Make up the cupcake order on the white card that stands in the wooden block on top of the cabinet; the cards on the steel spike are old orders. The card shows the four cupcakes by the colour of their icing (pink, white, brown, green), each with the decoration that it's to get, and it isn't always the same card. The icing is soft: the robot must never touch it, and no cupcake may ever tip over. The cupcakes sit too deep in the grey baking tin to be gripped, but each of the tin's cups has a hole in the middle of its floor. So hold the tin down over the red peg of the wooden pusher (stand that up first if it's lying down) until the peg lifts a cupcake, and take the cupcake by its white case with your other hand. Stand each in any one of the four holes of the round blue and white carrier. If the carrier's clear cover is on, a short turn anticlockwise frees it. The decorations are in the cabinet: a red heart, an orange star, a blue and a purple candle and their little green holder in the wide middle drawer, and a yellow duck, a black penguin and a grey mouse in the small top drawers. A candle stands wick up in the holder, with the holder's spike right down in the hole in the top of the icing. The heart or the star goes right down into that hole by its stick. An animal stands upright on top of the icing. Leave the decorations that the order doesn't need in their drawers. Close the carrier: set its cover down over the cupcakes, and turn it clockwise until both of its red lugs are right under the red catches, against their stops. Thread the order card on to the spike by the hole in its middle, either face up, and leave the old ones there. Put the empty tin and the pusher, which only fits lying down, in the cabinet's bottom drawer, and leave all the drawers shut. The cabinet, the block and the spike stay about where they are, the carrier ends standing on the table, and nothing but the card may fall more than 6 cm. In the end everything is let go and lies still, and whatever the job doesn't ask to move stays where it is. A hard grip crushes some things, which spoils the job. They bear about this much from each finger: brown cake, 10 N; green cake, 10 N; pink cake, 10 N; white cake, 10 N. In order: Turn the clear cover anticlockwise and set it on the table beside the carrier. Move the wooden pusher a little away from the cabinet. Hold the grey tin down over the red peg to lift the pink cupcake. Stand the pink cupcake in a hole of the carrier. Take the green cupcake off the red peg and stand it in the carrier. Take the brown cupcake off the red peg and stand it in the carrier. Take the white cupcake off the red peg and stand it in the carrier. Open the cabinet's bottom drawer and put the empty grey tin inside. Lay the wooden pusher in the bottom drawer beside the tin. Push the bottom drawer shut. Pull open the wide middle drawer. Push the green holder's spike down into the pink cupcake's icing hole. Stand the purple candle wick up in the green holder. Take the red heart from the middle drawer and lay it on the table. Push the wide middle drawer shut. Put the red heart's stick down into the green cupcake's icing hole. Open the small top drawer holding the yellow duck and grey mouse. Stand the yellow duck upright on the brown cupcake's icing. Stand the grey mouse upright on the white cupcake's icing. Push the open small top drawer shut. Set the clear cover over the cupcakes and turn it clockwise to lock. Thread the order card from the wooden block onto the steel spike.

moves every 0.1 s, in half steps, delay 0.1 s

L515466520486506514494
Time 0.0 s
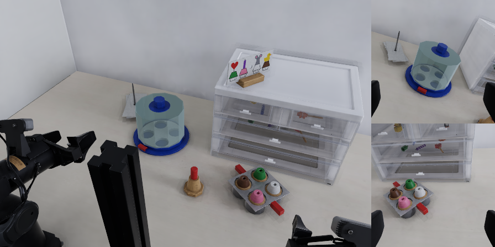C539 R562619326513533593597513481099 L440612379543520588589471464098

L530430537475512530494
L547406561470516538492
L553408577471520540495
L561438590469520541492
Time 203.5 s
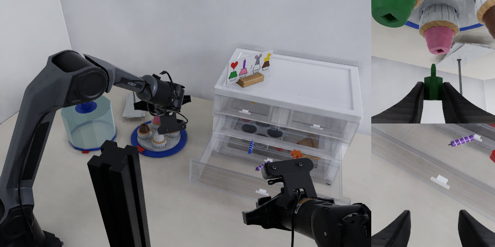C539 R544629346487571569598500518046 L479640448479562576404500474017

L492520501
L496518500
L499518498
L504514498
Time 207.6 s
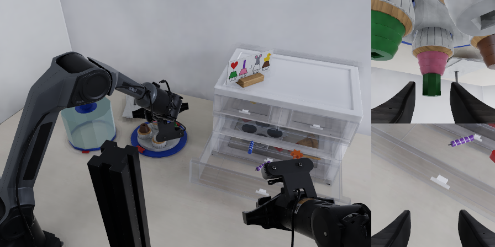C539 R544629346487571569598500518046 L479645446480562576404501473032

L522418439498492486500
L526420433496486476500
L541428421495476457500
L550434412494470442500
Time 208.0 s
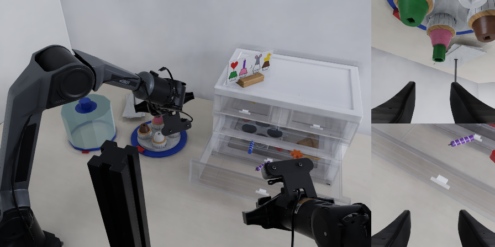C539 R544629346487571569598500518046 L483632437483564575405510470032

L560438408493466431500
L563438407493462425500
L565436406494462422500
L567436405494460422500
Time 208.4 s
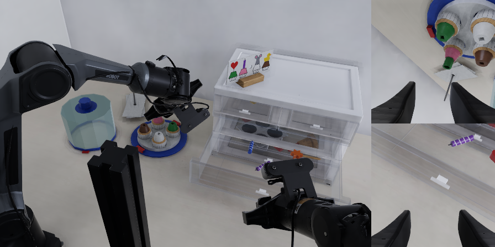C539 R544629346487571569598500518046 L493623422495571570421540453032

L569444411490458424500
L569454415487456427500
L574476427482450434500
L577492434477446438500
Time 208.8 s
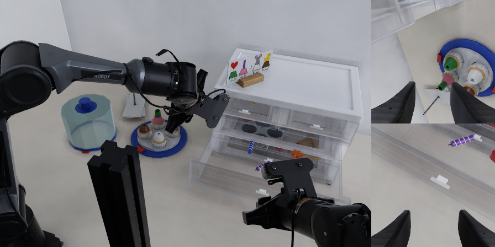C539 R544629346487571569598500518046 L504616409508573568455563437032

L580512441470442443500
L581528445465440447500
L582534447462440449500
L584534446460440449500
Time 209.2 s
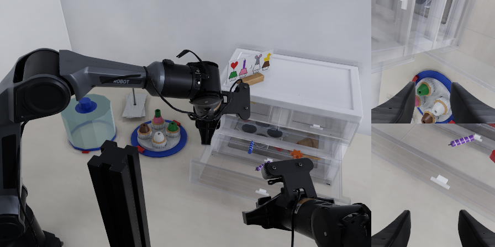C539 R544629346487571569598500518046 L517618400511580559498560420032

L585532443460440449500
L585532443462440451500
L585532443462440451500
L587532445462442449500
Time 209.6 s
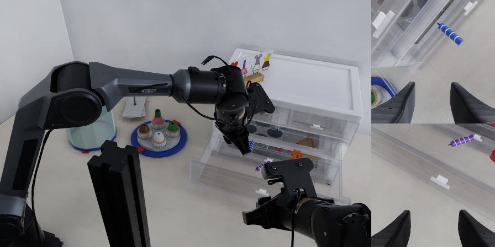C539 R544629346487571569598500518046 L530625392515587547540538417032

L583526449463446452500
L582522451467452455500
L568512459476464462500
L554504467482474471500
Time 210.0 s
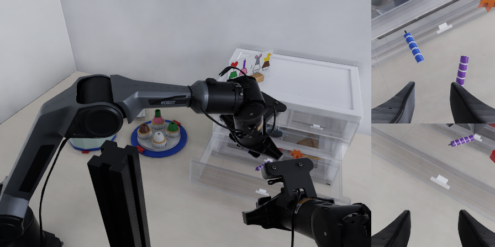C539 R544629346487571569598500518046 L541631385522590537570512430032

L535496479490486480500
L525490488495494487500
L518488491497500493500
L517490489497502493500
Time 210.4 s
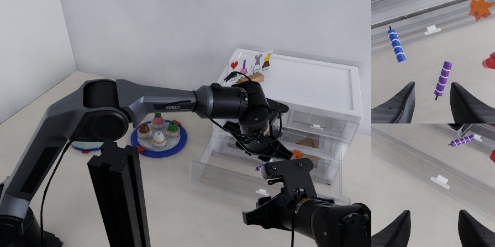C539 R544629346487571569598500518046 L545633383525590535577503437032

L515490489498502494500
L513490490
L512490493
L507494495
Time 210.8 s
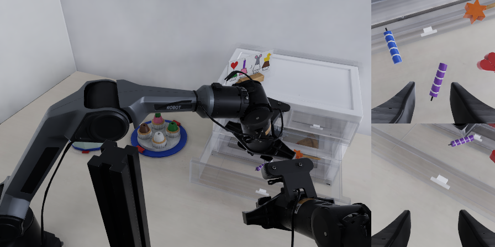C539 R544629346487571569598500518046 L546632383527590534577501437032

L503498497
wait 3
L503506501
L503512501
L503516501
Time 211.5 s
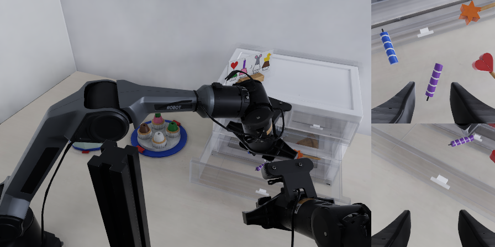C539 R544629346487571569598500518046 L547632382528590534577500436032

L501520502
L499522503
L496524502
L496526502
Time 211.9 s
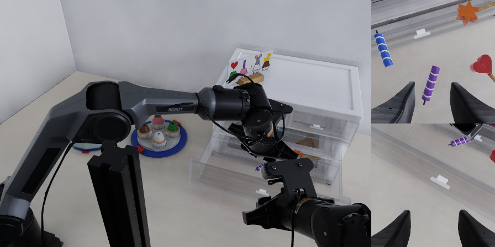C539 R544629346487571569598500518046 L548633382529589534576499436032

L497526503
L495524504
L495524504
L493526505
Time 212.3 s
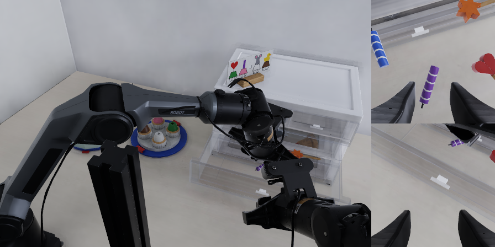C539 R544629346487571569598500518046 L549636382529590533576499435032

L494524507
L494524507
L494524507
L494522507
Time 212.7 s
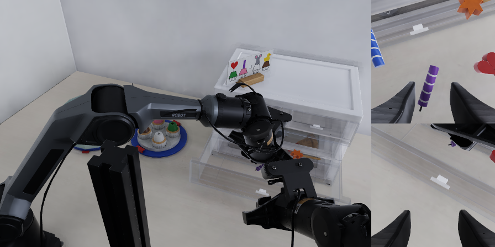C539 R544629346487571569598500518046 L549639382529590533576499435032

L492522508
L492522508
L492520508
L492520508
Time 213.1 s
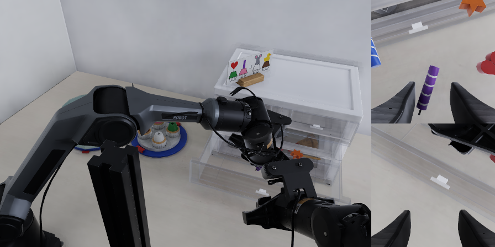C539 R544629346487571569598500518046 L549641382529590533576499435032

L492516508
L492514508
L490512506
L490512506
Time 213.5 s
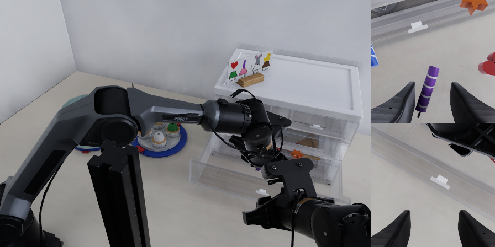C539 R544629346487571569598500518046 L549642382530590533576499435032

L490512506
L500500500500500500500
hold
hold
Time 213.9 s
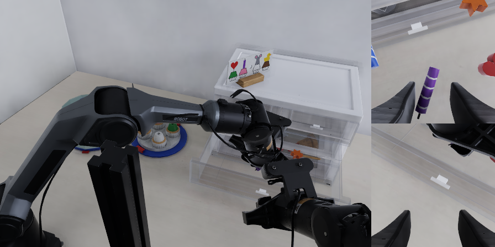C539 R544629346487571569598500518046 L550642382530589534576499435032

hold
L500500500500500500474
L500500500500500500474
L500500500500500500487
hold
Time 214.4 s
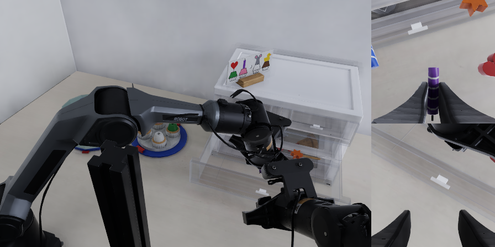C539 R544629346487571569598500518046 L549642382530589534576499435009

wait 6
L497472499
L495442498
L481424506506506508500
L469412515510512513500
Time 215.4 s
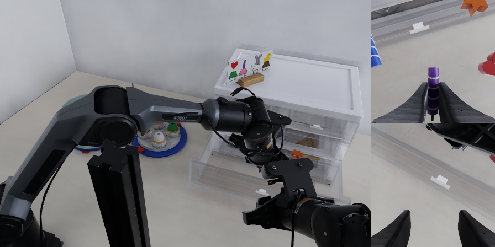C539 R544629346487571569598500518046 L549640382529590534576500436009

L445420534520524527500
L423434549527534539500
L403446568535542548500
L390456580538546556500
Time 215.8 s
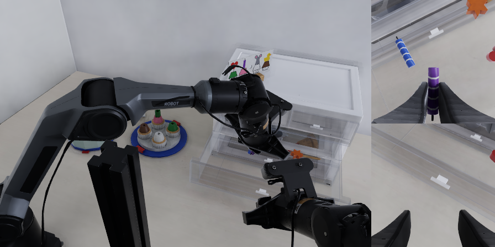C539 R544629346487571569598500518046 L541628386522590539565516425009

L385462582540548559500
L385462582541548559500
L386458581541548559500
L390456580541548557500
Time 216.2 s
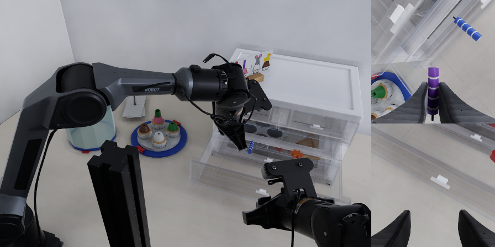C539 R544629346487571569598500518046 L523623399507585553531549418009

L402462582537550558500
L408470581533548560500
L421484580524546564500
L429498579517542569500
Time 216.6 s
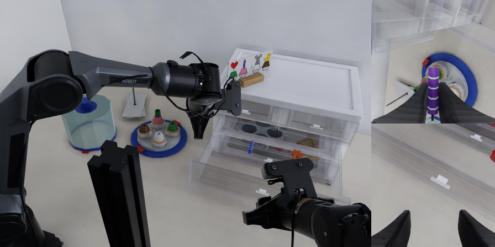C539 R544629346487571569598500518046 L507619412497574567489567426009

L438510580513540573500
L441520578510538576500
L443530577506536578500
L441532578507536579500
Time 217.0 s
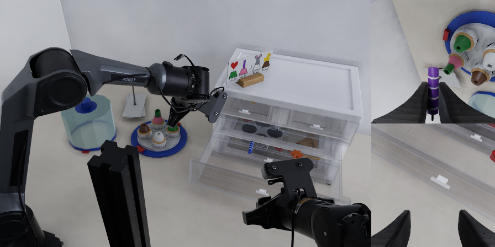C539 R544629346487571569598500518046 L497621424486566574448558438009

L441528578507536579500
L443528577507536579500
L446528574505534576500
L447528571506532573500
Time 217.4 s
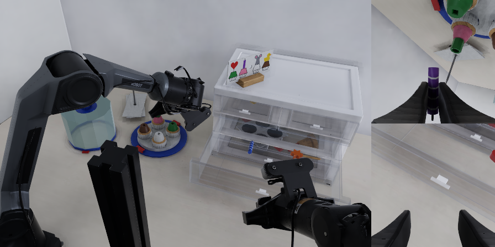C539 R544629346487571569598500518046 L488627437476556579417531453009

L454530558505524559500
L463530546506518545500
L475526530502512527500
L483522518502506514500
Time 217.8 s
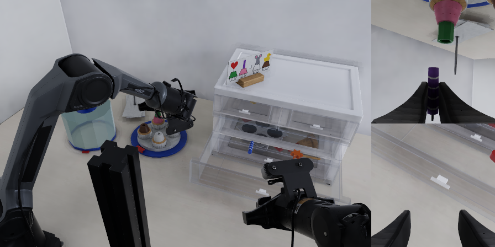C539 R544629346487571569598500518046 L481632446471546584406505466009

L489514511500502506500
L492508506
L491502504
L491500504
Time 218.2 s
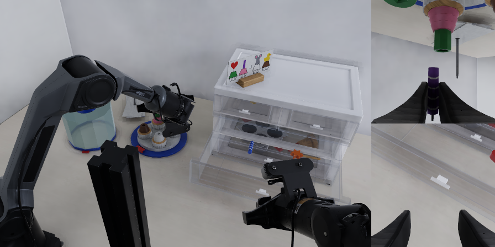C539 R544629346487571569598500518046 L481635447472545585405501468009

L493498503
L493498503
L493498503
L493498503
L494498502
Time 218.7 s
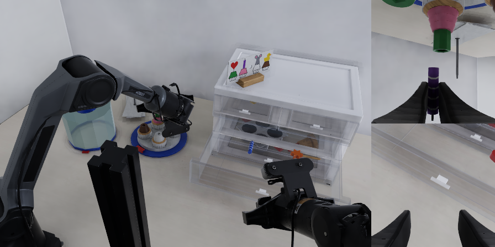C539 R544629346487571569598500518046 L480635447472545585405501468009

L496498500
hold
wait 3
L496504502
L494510502
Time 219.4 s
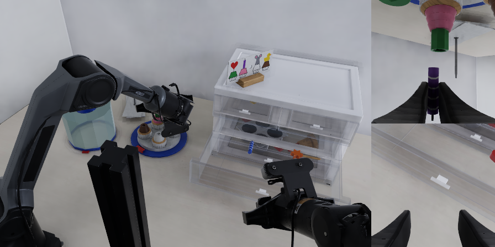C539 R544629346487571569598500518046 L480635447471545585405501468009

L494512502
L494514502
L494516500
L496512500
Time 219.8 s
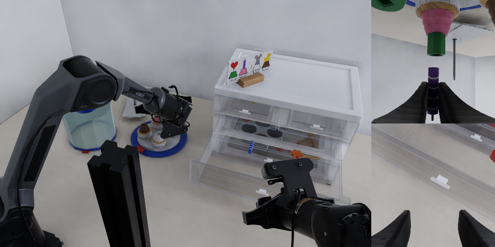C539 R544629346487571569598500518046 L479637448471544585406500467009

L496510502
L499510503
L501508502
L503508501
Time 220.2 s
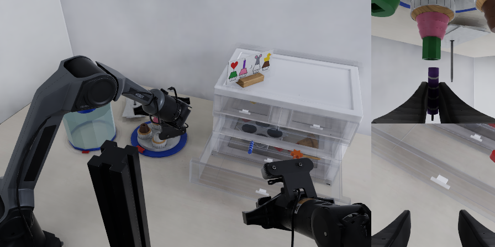C539 R544629346487571569598500518046 L477638448470544585406500467009

L504506498
L504504500
L504504500
L504504500
L504504500
L504504500
hold
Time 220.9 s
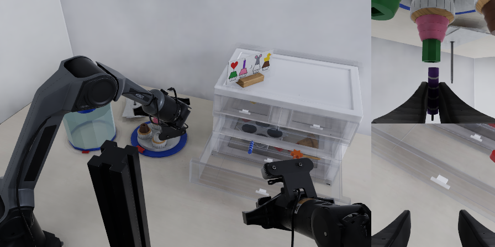C539 R544629346487571569598500518046 L478638448471544585406500467009

hold
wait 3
L506490498
L512482493
L510484494
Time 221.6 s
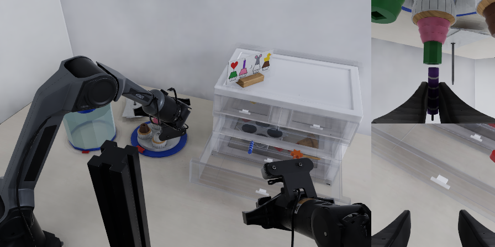C539 R544629346487571569598500518046 L478639448471545585405500467009

L507484497504500498500
L504488498
L501494502
L498494501
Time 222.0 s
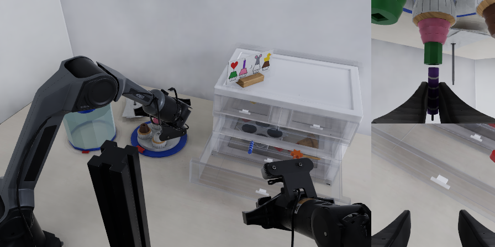C539 R544629346487571569598500518046 L478639448471545585405500468009

L498498501
L496502500
hold
hold
